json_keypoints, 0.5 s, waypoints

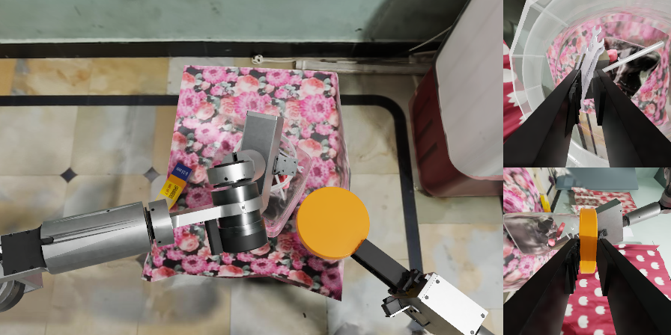R 325 -244 238, 63 78 0, 0 1 100, 19. L 493 -99 200, 38 -16 -91, -90 19 -40, 13. Camera 240 -89 917, 31 3 -95, 1 -100 -3
{"right": {"points": [248.8, -336.8, 238.1, 324.6, -243.8, 217.8, 324.6, -243.6, 257.2]}, "left": {"points": [447.6, -80.7, 309.2, 477.7, -96.2, 192.9, 507.7, -102.5, 206.3]}}

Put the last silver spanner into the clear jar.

{"right": {"points": [249.0, -336.7, 238.2, 324.7, -243.7, 227.6, 324.7, -243.6, 247.6]}, "left": {"points": [436.9, -71.7, 376.0, 468.8, -86.9, 260.2, 497.2, -94.0, 273.4]}}
